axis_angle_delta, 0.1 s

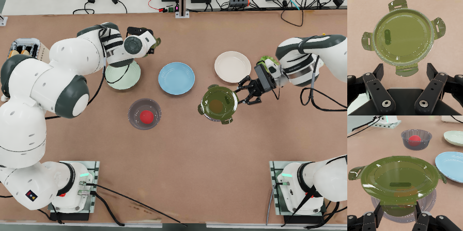R 362 -254 118, -23 78 -58, 96 28 0, 54. L 675 224 65, 53 7 -84, -8 -99 -13, 78. Camera -31 20 1041, 32 3 -95, 0 -100 -3

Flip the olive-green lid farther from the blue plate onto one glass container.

right position: 0.7 0.4 -1.9; rotation: -0.57 -0.34 -0.75 1.6; gripper: 1.4
left rotation: 0.19 -0.38 -0.91 0.1; gripper: 7.8
